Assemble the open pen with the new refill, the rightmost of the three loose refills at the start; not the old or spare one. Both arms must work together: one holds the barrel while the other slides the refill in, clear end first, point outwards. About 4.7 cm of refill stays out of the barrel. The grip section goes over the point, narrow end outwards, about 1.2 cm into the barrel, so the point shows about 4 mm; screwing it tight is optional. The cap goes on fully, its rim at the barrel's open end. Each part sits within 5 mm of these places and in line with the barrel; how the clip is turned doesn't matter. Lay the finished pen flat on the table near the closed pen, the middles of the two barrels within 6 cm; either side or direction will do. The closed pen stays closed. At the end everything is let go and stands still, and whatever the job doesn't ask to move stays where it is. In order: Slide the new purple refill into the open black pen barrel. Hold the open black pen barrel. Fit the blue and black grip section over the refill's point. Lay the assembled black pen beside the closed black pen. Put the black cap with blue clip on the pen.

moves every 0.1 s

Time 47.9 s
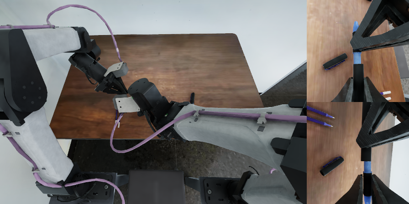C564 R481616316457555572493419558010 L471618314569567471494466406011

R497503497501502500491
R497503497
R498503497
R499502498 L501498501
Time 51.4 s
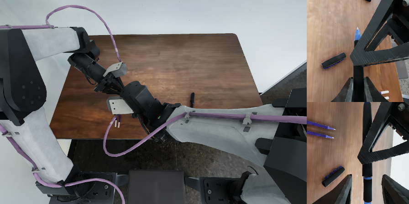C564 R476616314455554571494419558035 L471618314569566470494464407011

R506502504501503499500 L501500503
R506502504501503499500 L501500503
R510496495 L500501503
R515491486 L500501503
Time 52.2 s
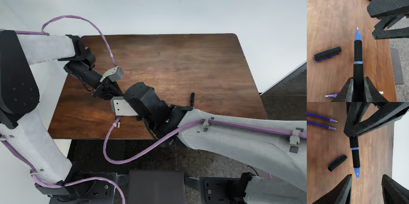C564 R483612310461558572499422563035 L467620310573563475505458409011

R522504495481522502500 L475491492497474499490
R518505500481523502500 L477492492497474498490
R514508504481524503500 L477494492496475498490
R511515506480524501500 L476496492495474498490
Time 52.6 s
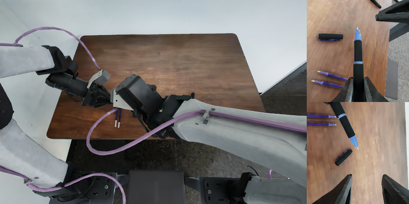C564 R484612311471568567515434573035 L459619306579561491526453416011

R510521506478525500500 L475496492496474498490
R510521505478525500500 L475496491495474498490
R509519504479525501500 L475496490495475498490
R508518502479524501500 L475496490495475498490
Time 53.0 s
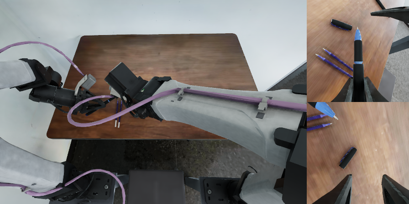C564 R483616315484579559533448579035 L451619302581559508546447429011

R506519500478524501500 L484497494497482499490
R506518499477524501500 L492497498499490500490
R506518497477523501500 L497497502501495501490
R507519496477523500500 L499498501501497501490
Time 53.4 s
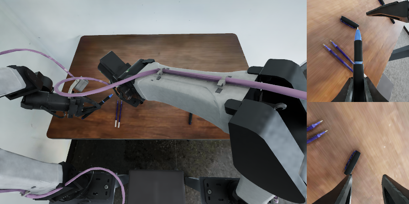C564 R481621319492588547551463578035 L448618301580558515553445435011

R507519494476523500500 L499498500
R507520493476523500500 L500497499
R507519492476523500500 L500497499
R508519490476523499500
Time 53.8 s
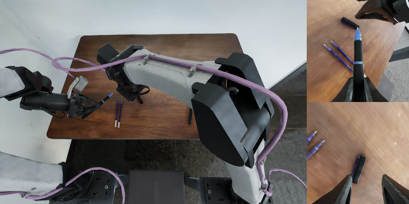C564 R479626322497595531568479571035 L448618301579559517554446436011

R509514488481517498500
R510513486482516498500
R511511485482515498500
R508510489483515498500
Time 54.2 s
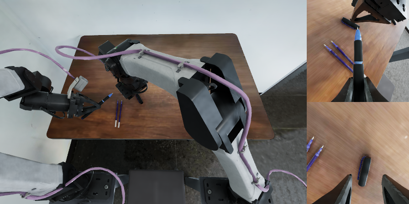C564 R478629322498598518578490562035 L448618301579559517554446436011

R509509490487511498500
R511509487487511497500
R510509486486511497500
R508510488485512498500
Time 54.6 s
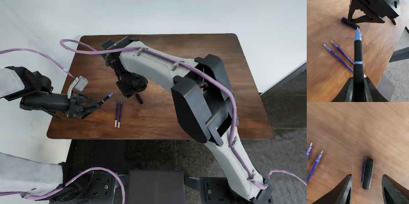C564 R478631323498599511584495555035 L448618301579559517554446436011

R509511489486512498500
R512508487488509497500
R511504487490506496500
R508500488493503497500
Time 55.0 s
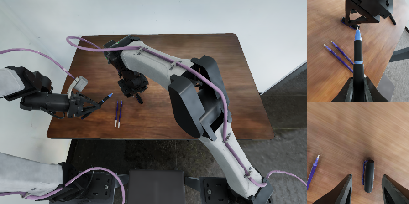C564 R478633323498600504587499549035 L448618301579559517554446436011

R507500490494502497500
R509501489494502496500
R509501490495502496500
R508501492495501496500
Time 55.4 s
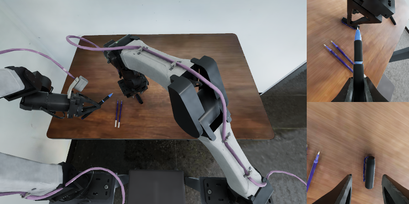C564 R479633321500600502588500548035 L448618301579559517554446436011

R506502494497501497500
R504501497
R503501498
hold
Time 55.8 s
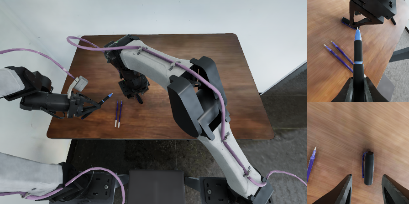C564 R480633320501600499588499547035 L448618301579559517554446436011

hold
hold
R502503500
R504504500
R504505501500499501500
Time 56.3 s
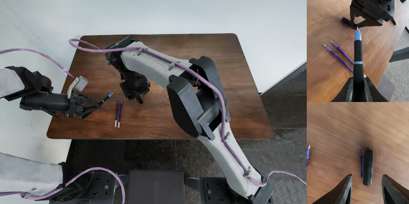C564 R482635319503600497588498547035 L448618301579559517554446436011

R503503503
R499502504503499503500
R496501505503498503500
R493499505504498504500
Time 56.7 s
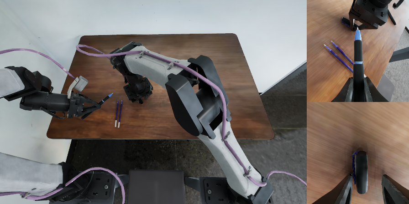C564 R484640318505600496589498546035 L448618301579559517554446436011

R492498506504498504500
R493497505504498503500
R494499504503498503500
R494502504503498503500
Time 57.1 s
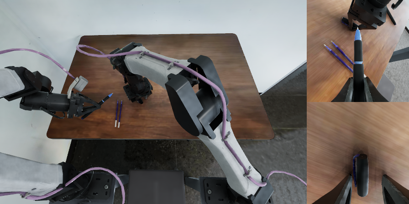C564 R483640319504600496589498546035 L448618301579559517554446436011

R495504504503498503500
R495504503503498503500
R495503503502498502500
R495503503502498502500
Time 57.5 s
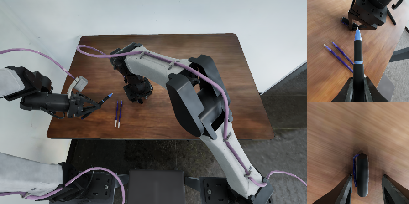C564 R483640319503600497589498546035 L448618301579559517554446436011

R495503503502498502500
R495503503502498502500
R495503503502498502500
R495503503502498502500
R495503503502498502500
R495503503502498502464
R496503503502498502464
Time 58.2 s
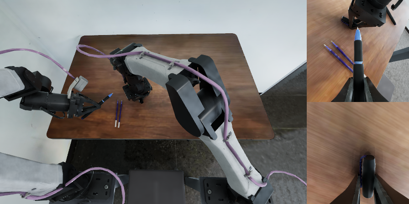C564 R482640319501600497589500546015 L448618301579559517554446436011

R499503504502499500484
R499503502502498500485
R499503502501498500485
R499493502502501501490 L503500501499500499490
R500484502502503502490 L507499502
R501477504503511505490 L511497504498500498490
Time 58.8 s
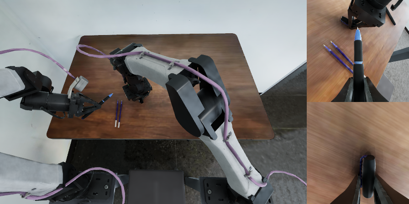C564 R482640319501600497589500545015 L449618301579559516554445436011

R502470506505517508490 L515496505498500498490
R505464509506522511490 L519495508498500497490
R504459513508525513490 L522494510499499497490
R502458516509526515490 L524493512498499497490
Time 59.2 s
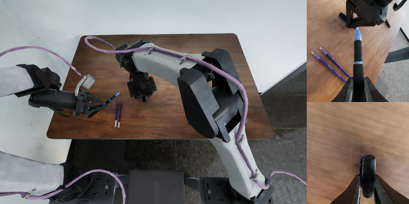C564 R486636320496600499596504527015 L455617301581557512551441438011

R502460517509526515490 L525492513498498497490
R502463516508526515490 L525491515498498496490
R503464516508526515490 L525491516499498496490
R504464516508526515490 L526490516499498496490
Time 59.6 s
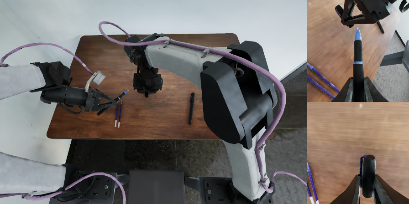C564 R490630322487599505599513502015 L464615303583555509548436440011

R505463517509526515490 L526490517499498496490
R505462518509526515490 L526489518499497496490
R505463519509526515490 L526489519499497496490
R505463519509526515490 L526488519500497496490
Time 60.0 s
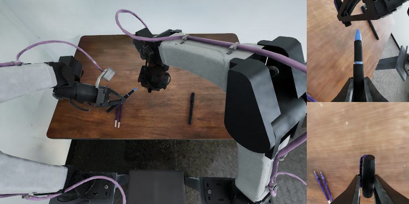C564 R494624325480597513595522477015 L472614305585553506546431444011

R506464518510526515490 L526487520501498496490
R507464518510526515490 L523487520502498496490
R507463518510526515490 L520487519502498496490
R503467517509519512490 L513488518503498497490
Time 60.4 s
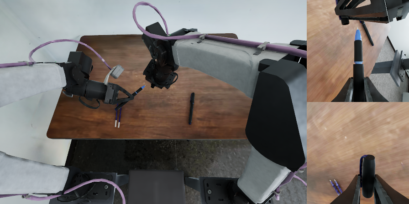C564 R498620328475594522584532456015 L479613307586550504545427448011

R503468516509517511490 L507490517505498498490
R502470514509516510490 L503491515505499499490
R504470512508516510490 L502492514506499499490
R503471512508512508490 L502492513506500499490
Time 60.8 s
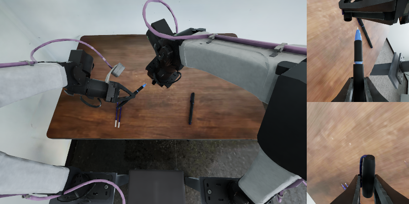C564 R500617329473592528574539445015 L480612308587550505545427449011

R501471510508510507490 L502493512506500499490
R499473507508508505490 L502494510505500499490
R498473504508507505490 L501497506503500500490
R497472503508507504490 L501499503
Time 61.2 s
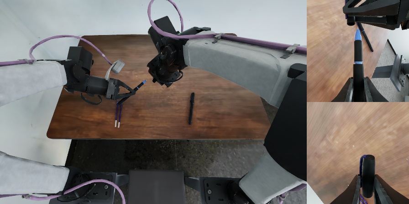C564 R501615330472591531568541440015 L480610311587549507544429446011

R497472503508507504490
R496474504508505503490
R496477504507503503490
R497480505507502502490
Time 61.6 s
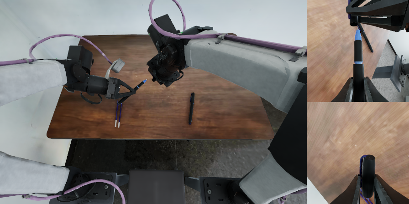C564 R500613329472590532565543437015 L481610311587549507544429445011

R498480505507501502490
R498480505507501502490
R498480505507501502490
R498482505507501502490
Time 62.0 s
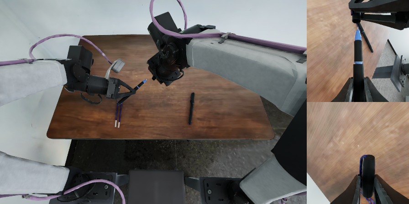C564 R500610330471589536564546438015 L481610311587549507544429445011

R498488504505500501490
R499496502
hold
R500503500
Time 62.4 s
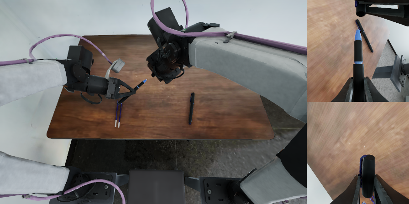C564 R500607331470587539563548439015 L481610311587549507545429445011

R500502500
R499502500
R499502499
R500502500
R500502500
R500502500
R500502500
R500502500
R500502500
R500502500
R500502500
R500502500
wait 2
R497503500498500502490
R494504501497501503490
R491503498497501503490
R489500496498501503490
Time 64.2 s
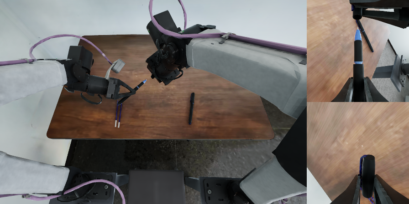C564 R499610330471588537563547438015 L481610311587549507545429446011

R488496495500501503490
R489495495500501503490
R490495495500501503490
R492496495
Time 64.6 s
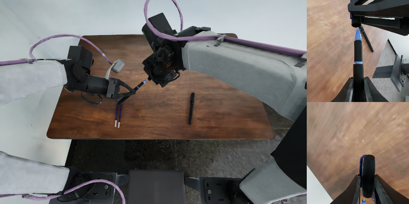C564 R496610328470588536563547438015 L481610311587549507545429446011

R493496496
R495496497
R498496499
R499496500
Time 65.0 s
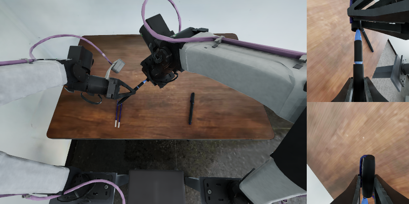C564 R495610327469588535563547438015 L481610311587549507545429446011

R499496500
R499496500
R499496500
R500496500
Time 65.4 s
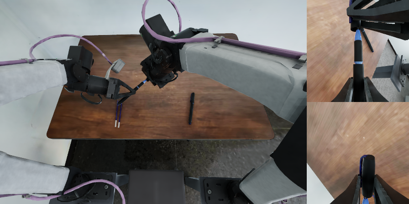C564 R495610328469588536562547437015 L481610311587549507545429446011

R500496500
R500496500
R500496500
R500495500
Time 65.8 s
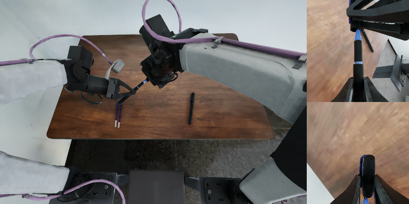C564 R495610327469588536562548437015 L481610311587549507545429446011

R500496500
R500497500
hold
hold
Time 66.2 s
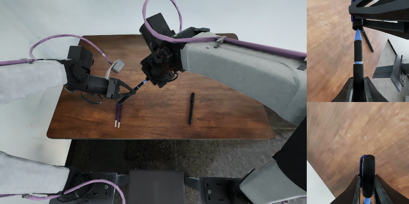C564 R495609327468587537561548438015 L481610311587549507545429446011

hold
R500499499
R501498498
R501498498
R501499499
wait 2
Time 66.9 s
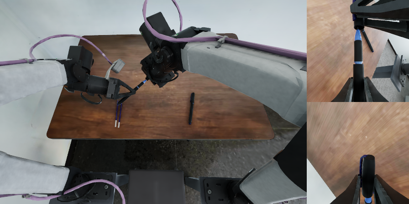C564 R495608327468587537561549438015 L481610311587549507545429446011

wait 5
R500502499
R498503498
R495503496
R493502495
R491501494
R491500494
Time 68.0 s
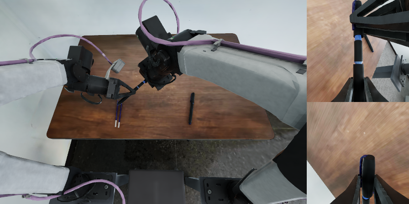C564 R493609325469588536562548438015 L481610311587549507545429446011

R491500494
R491500494
R491500493
R491500493
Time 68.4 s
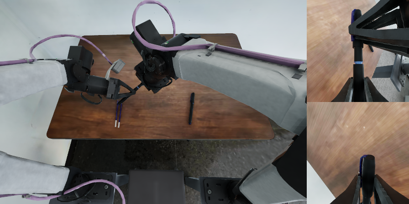C564 R490609322469588536562548438015 L481610311587549507545429446011

R491499494
R492500494 L501498502502500499490
R492500493500499501490 L501496504504501498490
R491500493499498502490 L502495505505501498490
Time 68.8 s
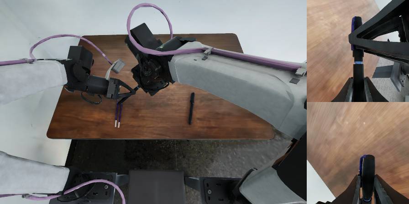C564 R488610321469588537562548438015 L481610311587549507545429446011

R489501490498497503490 L503493507506501498490
R488501490497497503490 L503493508506501497490
R486501487497496504490 L504491510508501497490
R483501484496494504490 L505489511509501496490
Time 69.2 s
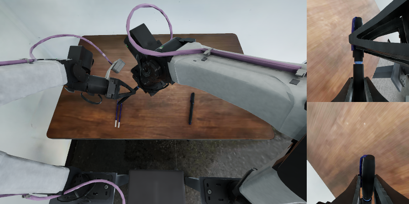C564 R488609321470588538561548438015 L481610311587549507545429445011

R480502482495493505490 L505488513510502496490
R478502478494492505490 L506486514511502495490
R478503478494492505490 L506487513511502495490
R479503479494492505490 L506486513511502496490
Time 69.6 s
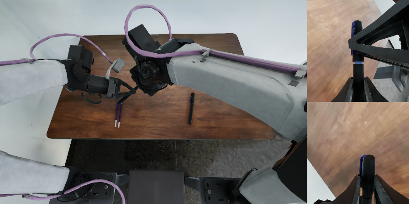C564 R487609321470587538562549438015 L481610312587549508544430444011

R480503480493493505490 L505487512510502496490
R480503480493493505490 L505487512510502496490
R480503480493493505490 L505487512510502496490
R483503482494493504490 L504489509508501496490
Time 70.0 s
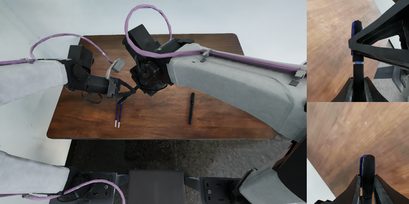C564 R487609321470587539561549438015 L481610312587549508544430444011

R486502485495494503490 L503492507506501497490
R488502487496495503490 L502494504504501498490
R489502487496495503490 L502494503503501498490
R491502489497496502490 L501496501502500498490
R493502491497497502490 L500498499500500499490
R495501493498498501490 L499500497498500500490
R496501495 L499501496
R496501495498498501490 L499501496
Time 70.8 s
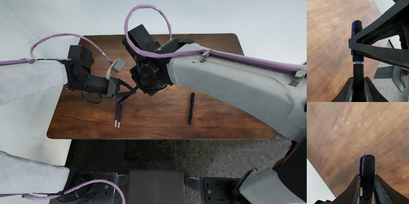C564 R487609321470587539561549438015 L481610312587549508544430444011

R496501495498498501490 L499501497
R496501495498498501490 L499501497
R495501495498498501490 L499501497
R495501495498498501490 L499501497
R495501495498498502490 L499500497
R496501496 L499500497
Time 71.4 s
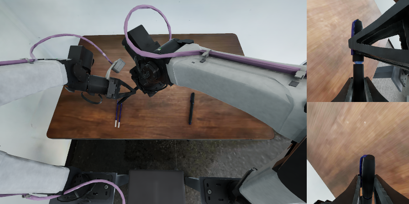C564 R487609320470588538562548438015 L481610311587549507544430445011

R496500497
R496500497
R496500498
R497500498
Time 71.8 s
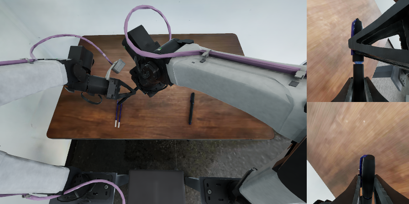C564 R487610320470588537562548437015 L481610311587549507544429445011

R497500499
R497500499
R497499499
R497499500
R497499500
R497499500
R497499500
R498498501
R498498501
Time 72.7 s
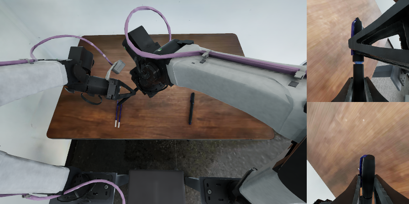C564 R487610319469588537562548437015 L481611310587549507544429445011

R498498501 L501499501
R498499500 L500499501
R498498500
R498499500
hold
R499499500500500500525
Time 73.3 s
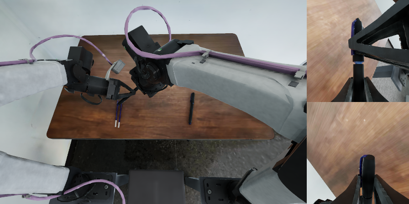C564 R487610319469588537562548438017 L480611311587549507544429445011

R499499500500500500525
R499499500500500500521
R509500506501503497500
R513500510502504496500 L500501497497499501490
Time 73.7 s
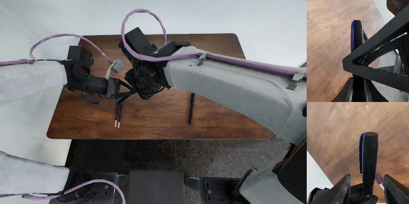C564 R483609317464587533562549439039 L481610311587548508544430443011

R512500509502504496500 L500501497497499501490
R515491504502504496500 L499501498497499501490
R516481497502503497500 L499502498497500501490
R516468495501502498500 L500502498
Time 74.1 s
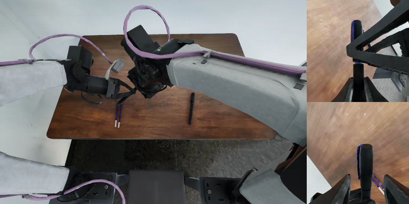C564 R486607317467588535562548438039 L481610311587548507544429444011

R517456496
R516460499
R517465503 L510506502502496505490
R517470506498499496500 L521511502504493509490
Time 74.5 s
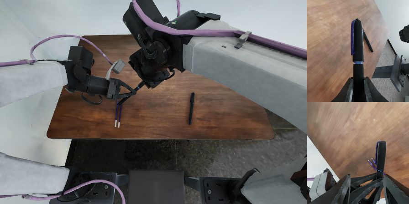C564 R489592320466585539559552438039 L482611310586550507545429446011

R516472509497498496500 L526514502506491511490
R514474512496497496500 L528513507508487513490
R513482513494496495500 L527513515509484514490
R511490512493496494500 L526512517510483514490
